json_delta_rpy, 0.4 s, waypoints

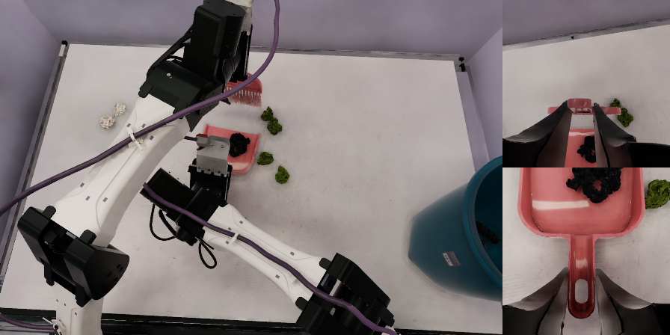R 360 87 52, 73 -13 -67, -17 -99 1, 25. L 567 50 237, 85 -16 -50, -18 -98 1, 21. Camera 147 2 763, 34 1 -94, 4 -100 1

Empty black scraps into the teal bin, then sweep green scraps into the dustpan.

{"right": {"position": {"x": -6.7, "y": -0.4, "z": 28.2}, "rotation": {"roll": -2.2, "pitch": -13.0, "yaw": 0.3}, "grip": 0.00}, "left": {"position": {"x": 2.7, "y": 5.4, "z": -4.6}, "rotation": {"roll": 0.4, "pitch": 0.4, "yaw": 0.4}, "grip": 0.00}}
